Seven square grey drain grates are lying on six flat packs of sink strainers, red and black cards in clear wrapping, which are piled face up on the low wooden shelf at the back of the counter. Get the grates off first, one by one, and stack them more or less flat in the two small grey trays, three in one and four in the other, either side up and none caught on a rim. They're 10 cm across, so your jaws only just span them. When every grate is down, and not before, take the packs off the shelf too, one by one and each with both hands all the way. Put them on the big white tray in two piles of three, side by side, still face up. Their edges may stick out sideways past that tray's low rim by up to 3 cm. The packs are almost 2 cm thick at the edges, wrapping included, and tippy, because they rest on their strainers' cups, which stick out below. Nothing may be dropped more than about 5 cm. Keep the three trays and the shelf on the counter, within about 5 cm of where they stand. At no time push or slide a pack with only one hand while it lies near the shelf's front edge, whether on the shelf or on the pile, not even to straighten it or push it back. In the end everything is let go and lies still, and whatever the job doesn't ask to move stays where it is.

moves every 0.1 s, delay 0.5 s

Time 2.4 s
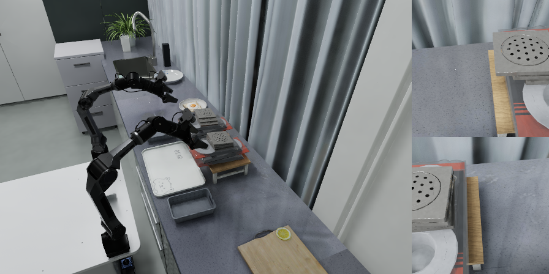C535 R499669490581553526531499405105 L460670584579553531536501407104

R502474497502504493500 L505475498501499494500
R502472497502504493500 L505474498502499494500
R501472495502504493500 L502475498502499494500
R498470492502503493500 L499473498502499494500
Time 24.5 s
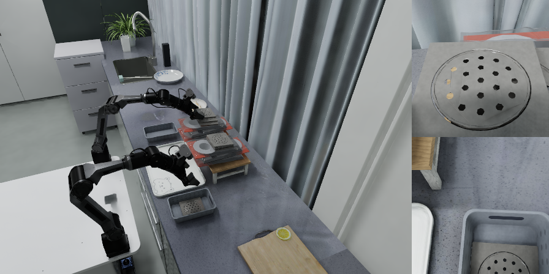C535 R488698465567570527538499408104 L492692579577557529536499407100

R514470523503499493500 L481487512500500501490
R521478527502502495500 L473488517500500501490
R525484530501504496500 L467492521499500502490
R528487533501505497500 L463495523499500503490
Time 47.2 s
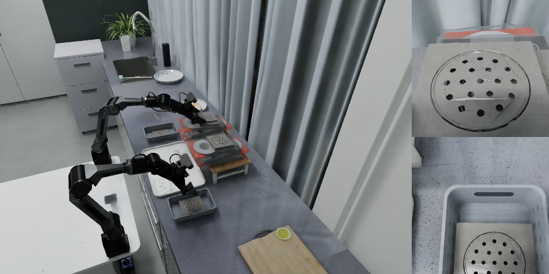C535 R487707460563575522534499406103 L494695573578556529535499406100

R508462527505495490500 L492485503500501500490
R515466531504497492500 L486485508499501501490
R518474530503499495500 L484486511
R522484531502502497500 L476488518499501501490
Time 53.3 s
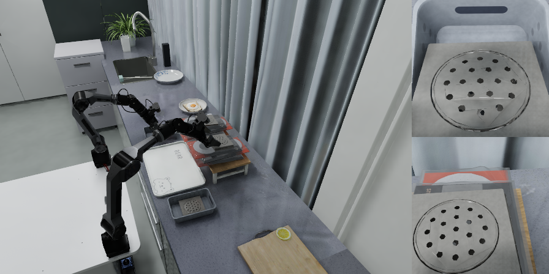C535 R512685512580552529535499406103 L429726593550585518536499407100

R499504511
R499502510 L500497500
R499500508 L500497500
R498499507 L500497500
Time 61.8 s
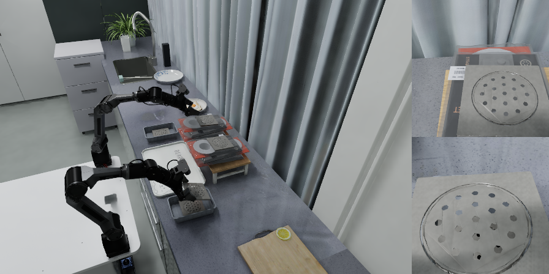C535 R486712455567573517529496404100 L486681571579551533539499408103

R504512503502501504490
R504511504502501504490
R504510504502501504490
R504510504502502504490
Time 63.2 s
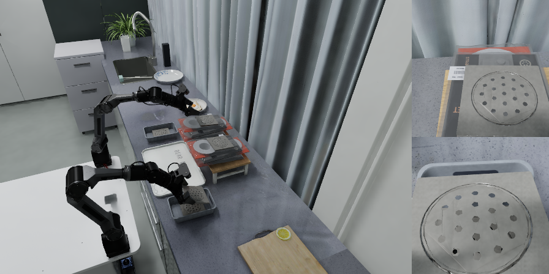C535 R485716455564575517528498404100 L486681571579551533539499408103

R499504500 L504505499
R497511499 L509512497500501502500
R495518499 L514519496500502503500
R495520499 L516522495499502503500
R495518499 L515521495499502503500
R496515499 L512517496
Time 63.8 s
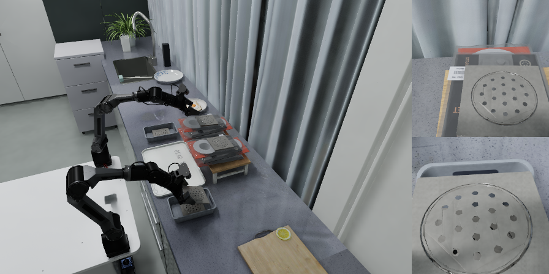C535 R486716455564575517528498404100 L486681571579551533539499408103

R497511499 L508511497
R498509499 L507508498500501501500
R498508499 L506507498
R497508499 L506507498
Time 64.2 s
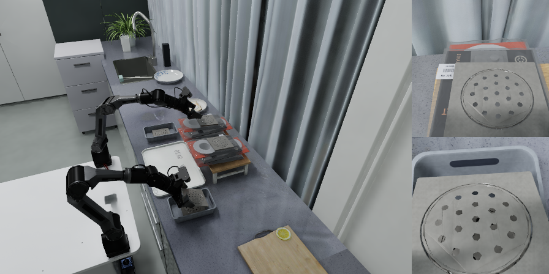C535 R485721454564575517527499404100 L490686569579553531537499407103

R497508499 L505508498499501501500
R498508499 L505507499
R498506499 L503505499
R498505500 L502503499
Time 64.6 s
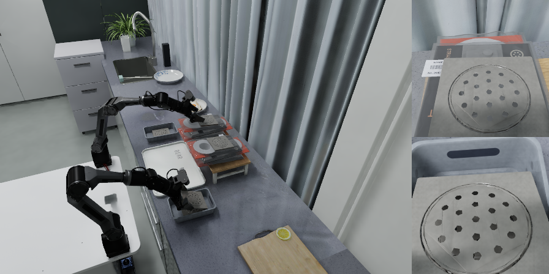C535 R484724454564574517527499404100 L493690568578555530536500407103

R498504500
R499503500
R499503499
R499503499
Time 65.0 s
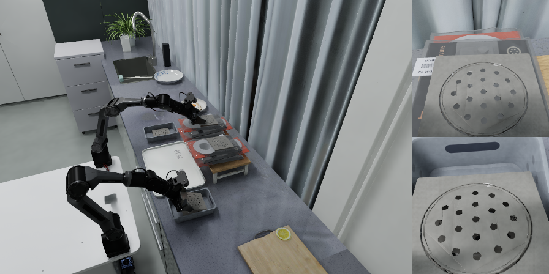C535 R483726454565574517527499404100 L494692568578556529535500406103

R499503499
R499502500
hold
hold
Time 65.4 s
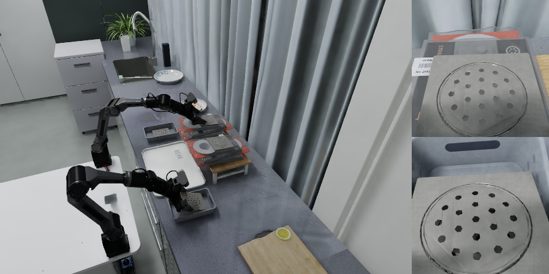C535 R483726454565574517527499404100 L495693568578556529535500406103

hold
hold
R500500500500501500514 L500502500
R500500500500501500505 L500503500
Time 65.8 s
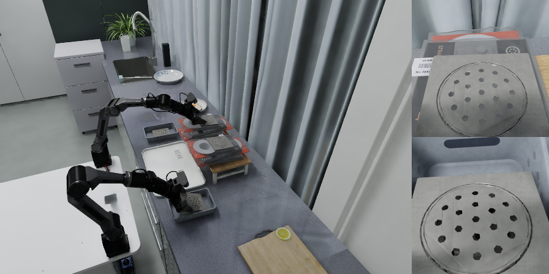C535 R483727454564575517527498404100 L495693568578556529535500406103

L500508500
L500512501
R499494499 L499512501
R499490499 L499508501
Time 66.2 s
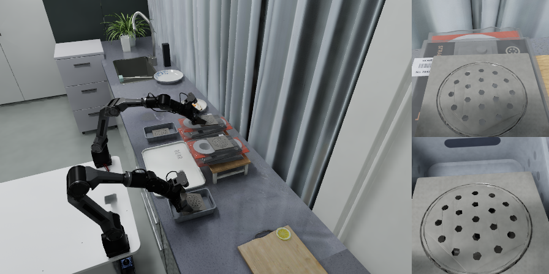C535 R483727454564575517528498404100 L495693568578556529535499406103

R500487499 L499504501
R499485500 L498500501
R499486500 L498498502
R498486500 L498498502
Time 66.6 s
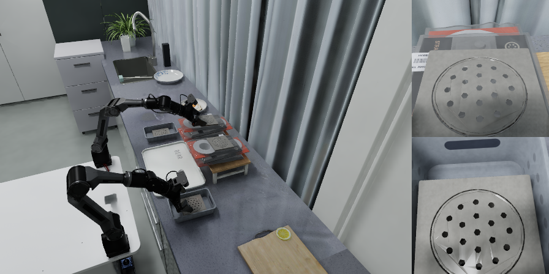C535 R483726454565574517527498404103 L495695567578556528535499406103

R498487500 L498498502
R498486500 L498498501
R498489500 L498498501
R498492500 L498498501
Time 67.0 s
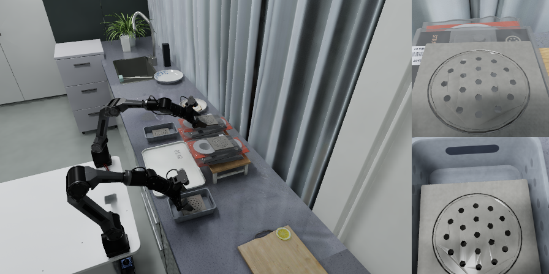C535 R484724454564575516527497404103 L495697567578556528535499406103

R498494500 L499498501
R498495500
R498495500
R499496500
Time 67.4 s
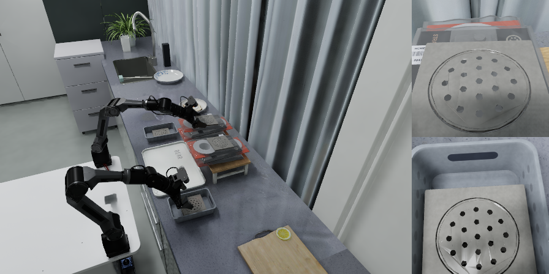C535 R484721454564575516527497404103 L495698567578556529535499406103

R499497500
hold
hold
hold
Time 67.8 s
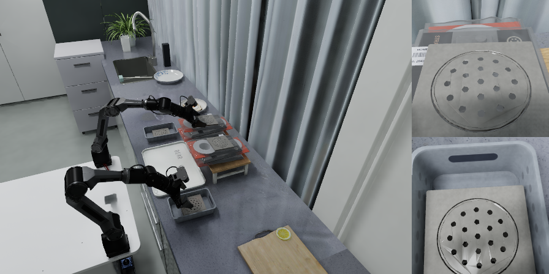C535 R483720454564575516527498404103 L495697567578556529535499406103

hold
R502494504501499499500 L500500500500500500482
R504489507501498498500 L500500500500500500482
R507477513502495496500 L500500499500500500487
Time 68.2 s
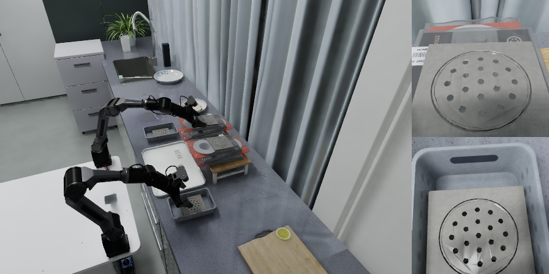C535 R483719454564575516527498404103 L495697568578556529535499406103

R509469517503494494500 L500500500500500500487
R509467518503493494500 L500500500500500500487
R507466519503493494500 L500499500
R506465520503493494500 L500498499
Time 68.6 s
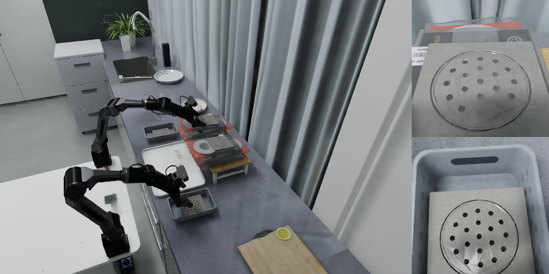C535 R483719454564575517527498404103 L495697568578556529535499406100

R506464521503493493500 L499498499
R505476515502495496500 L499498500
R505477516502495496500 L498494501
R505474519502494496500 L497490500
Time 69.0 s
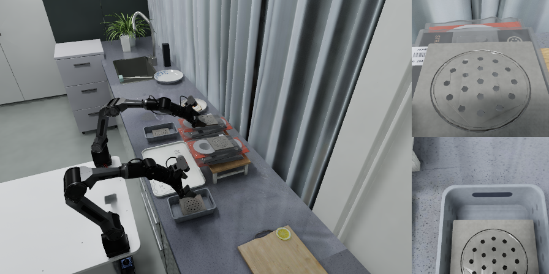C535 R486708460568569524533499406103 L495697568578556529535499406100

R506468521503494494500 L497486500
R513470527503496495500 L491484505499500501490
R519476530502499497500 L486483511
R522482530 L484484513499500501490
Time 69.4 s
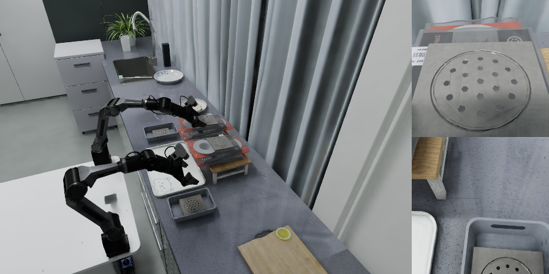C535 R487696465571563531540499408103 L495697568578556529535499406100

R524488530501504498500 L477487520500500502490
R525490532501505497500 L472493523499500503490
R527490534502506497500 L468497526499501504490
R519491523501504497500 L478499518
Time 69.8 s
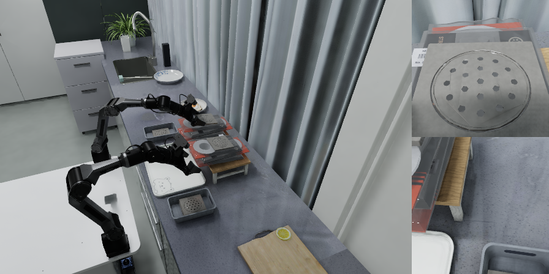C535 R489687471573558536546499411103 L494695568577557529535500406100

R517490524502505496500 L477500515
R517489527502505495500 L474501515498501501490
R519487534503506494500 L469501518498501501490
R514488523503505495500 L480499512
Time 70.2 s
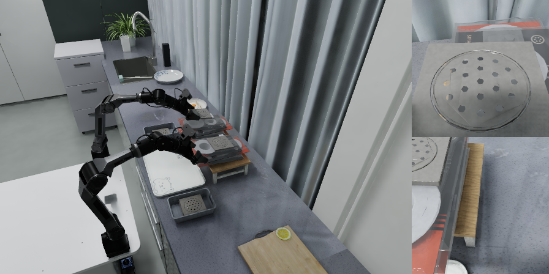C535 R497683484574558535544499410103 L485690575575559529536501407100

R511488520503505494500 L480502511498502500490
R510486520503505493500 L476506510498502500490
R510484523504505492500 L471509512498502501490
R507485516503504493500 L470515512497501501490
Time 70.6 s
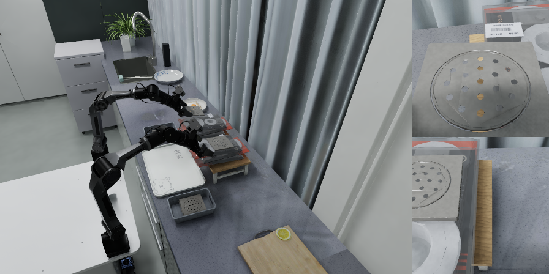C535 R504682494576556532539499408103 L475690582573562529536501407100

R504485507502503494500 L473521510497502502490
R502484500501502495500 L475527507496502503490
R501483496501502495500 L478531505496502504490
R500482495501501495500 L479534503495501505490
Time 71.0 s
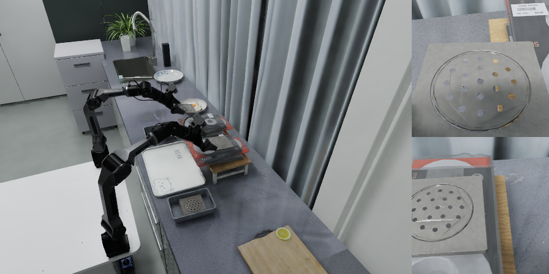C535 R508683504579554530535500406103 L464690588572564529536502407100

R500483494501501495500 L479536502495501505490
R500483493501501495500 L489527500495501503490
R499484493501501495500 L489527500495501502490
R499484493501501495500 L488527500495500502490
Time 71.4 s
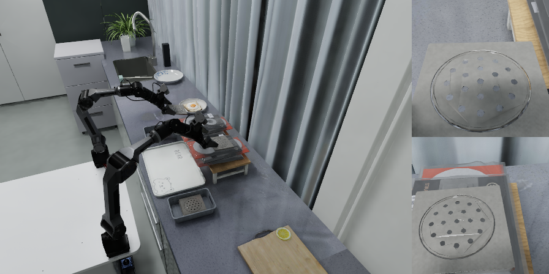C535 R509683510580552529534501406103 L451695592569567528535503406100

R499485494501501496500 L487529499495500502490
R499488496501500497500 L489528499494500503490
R499492498 L495522498495500502490
R499495499 L498519497495499501490
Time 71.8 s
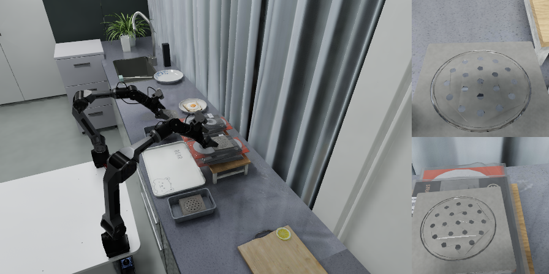C535 R509683510580552529533501406103 L442703594565571526534504406100

R500498500 L499518497495499500490
L500518498494499500490
L501517498494499501490
L502516498494499501490
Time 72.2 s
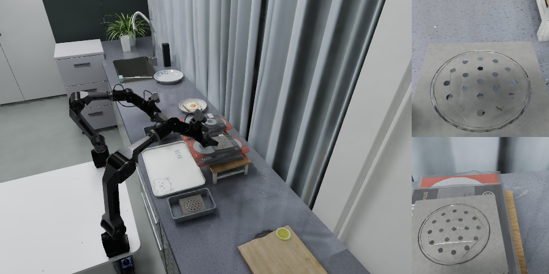C535 R510680509582549529533501405103 L434709594562574525533504406100

L502516498494499501490
L501517497494499501490
L502516497494499501490
L504514497495498500490
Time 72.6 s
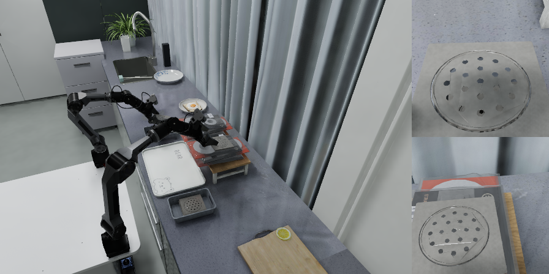C535 R509679508582549529533501405103 L431712594562575525533504406100

L507512498495498500490
L507511498495498500490
L508511498495499500490
L508511498495499500490
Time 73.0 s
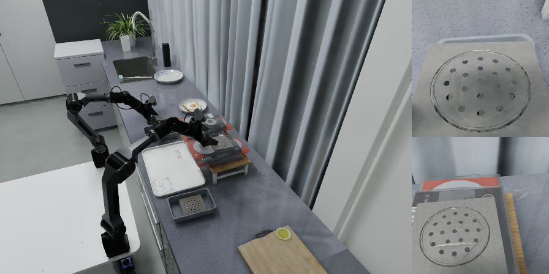C535 R509679508582549529533501406103 L429714594561576524533503406100

L507510498495499501490
L504509499496499501490
L502505499
hold
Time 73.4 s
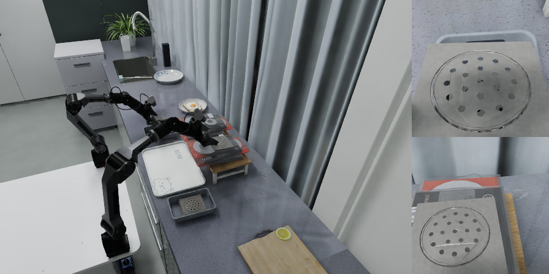C535 R509679508582549529533501406103 L429714594561576524533503406100

hold
hold
hold
R501502501 L499502500
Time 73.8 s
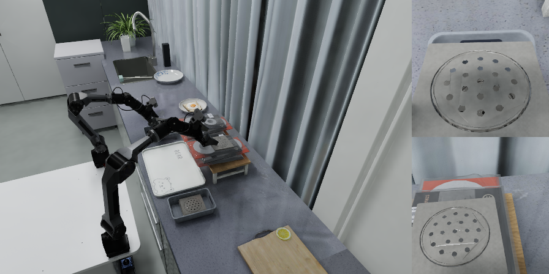C535 R509679508582549529533501406103 L430717593560577522534500406100

R502505503 L499505500
R504511508499499501500 L497511499
R507518512498498502500 L496516499
R508523515498498503500 L496518499
R507521515499498503500 L497515499
R506516513 L498512499
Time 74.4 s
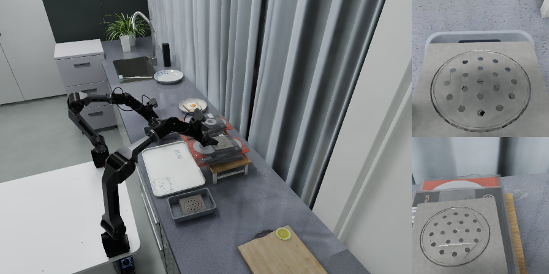C535 R509679509582548529533501406103 L430717593561577521535499406100

R503510510 L498508500
R502507508500499501500 L498506500
R502506508 L499505500
R502505508500499501500 L499505500
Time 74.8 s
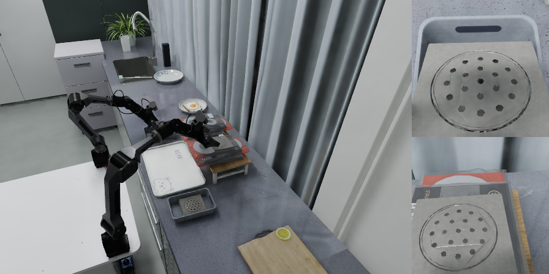C535 R511684511581550529534500406103 L429723592560577521534499406100

R501506508 L499505500
R500505507500498502500 L499505500
R500504507 L499504500
R499503506 L499503500
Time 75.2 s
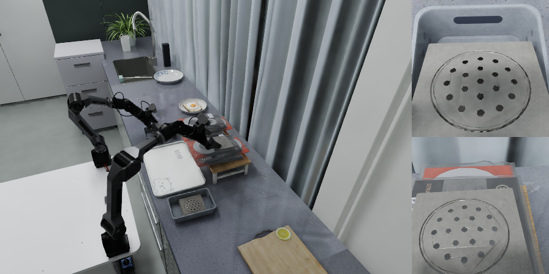C535 R513689514580552530535499406103 L428726592561577521534499406100

R499501503
R499500502
R499499502
R499499502
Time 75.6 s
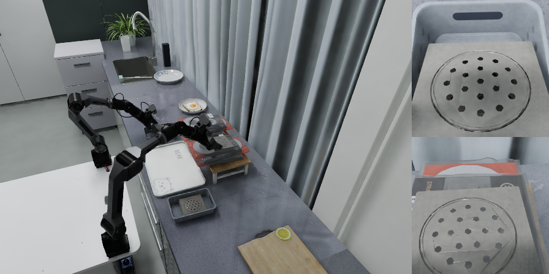C535 R514691516580553530536499407103 L428727592561577521534499406100

R499499502
R499499502
hold
hold
hold
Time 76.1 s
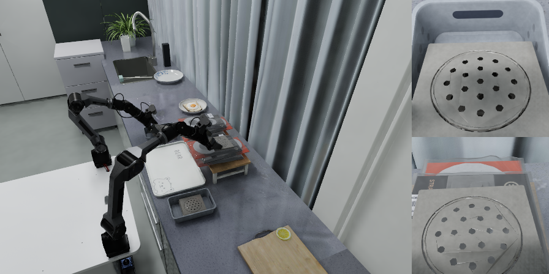C535 R514692516579553530536499407103 L428727592561577521534499406099

hold
hold
R499501500
hold
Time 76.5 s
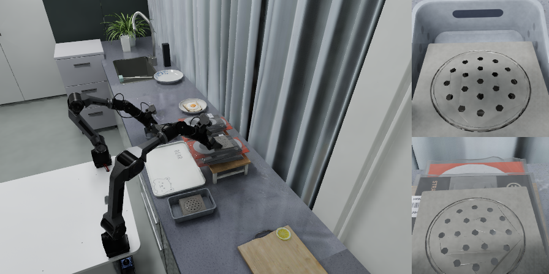C535 R514691517579553531537500407103 L428728592561577521534499406099

R498501501
R498501501
hold
hold
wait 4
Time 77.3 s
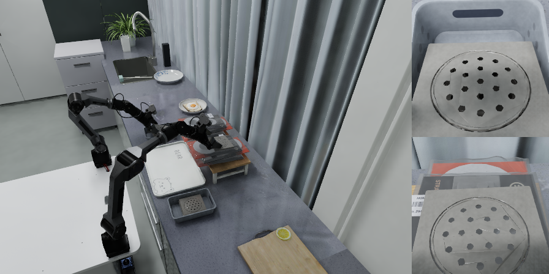C535 R513691517579553531537500407103 L428728592561577521534499406099

hold
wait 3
R501500499
R501500499
R501500498
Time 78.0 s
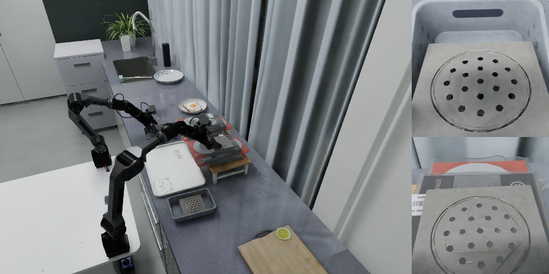C535 R513691517579553531537500407103 L428728592561577521534499406099

R501500498
R501500498
R501500498
R501500498
R501500498
R501500498
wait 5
R500500501 L500500500500500500514
R500502501 L500500500500500500505
R500506501
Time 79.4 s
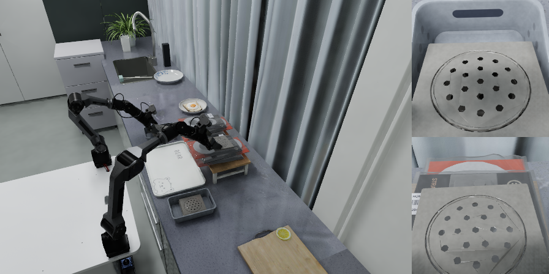C535 R514692517579554531537500407103 L428728592561577521534499406099

R500509501 L500500500
R500508500 L500494499
R501506500 L500489499
R501502500 L500487499
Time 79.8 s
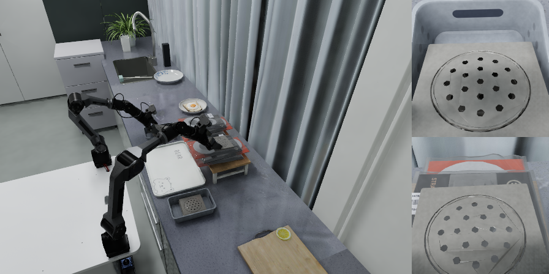C535 R514692517579554531537499407103 L428728592561577521534499406101

L498487500
R501498500 L497488500
R501498500 L497488499
R501498500 L498488499
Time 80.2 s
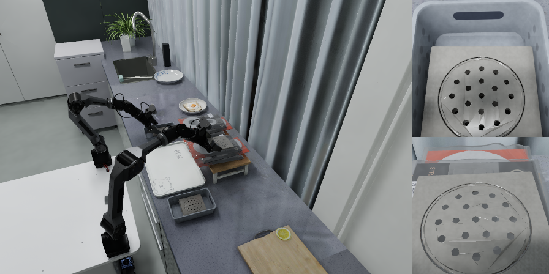C535 R513696517578555531537499407103 L428727592561576521534499406103

L498487500
L498490500
L497493500
L497496500
